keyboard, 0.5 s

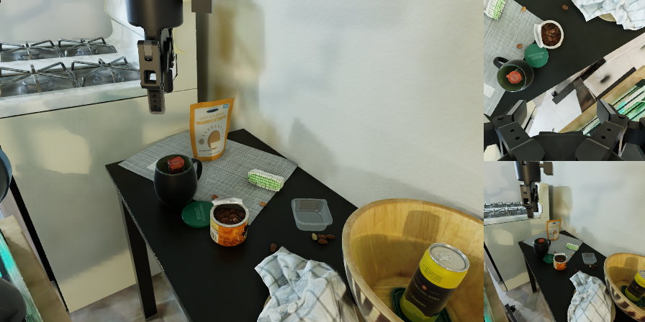R -115 186 462, 0 100 0, 6 0 -100, 85. Camera 524, 3 54 84, 100 -5 0

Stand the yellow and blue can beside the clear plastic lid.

> d117 f16 s40 q6
